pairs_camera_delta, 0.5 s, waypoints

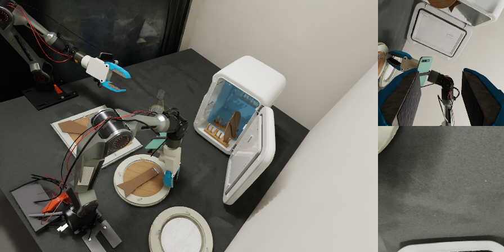R -74 229 942, -6 79 61, 36 -55 75, 26. L -284 -187 990, 86 49 -14, 43 -84 -33, 49. Camera 863, 27 -67 -69

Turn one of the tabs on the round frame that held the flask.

R: position x=-3 y=+3 z=+2 rotation rx=+0.1 ry=+0.0 rz=-0.1 grip=-1 | L: position x=+0 y=+0 z=+0 rotation rx=+0.0 ry=-0.1 rz=+0.1 grip=+1
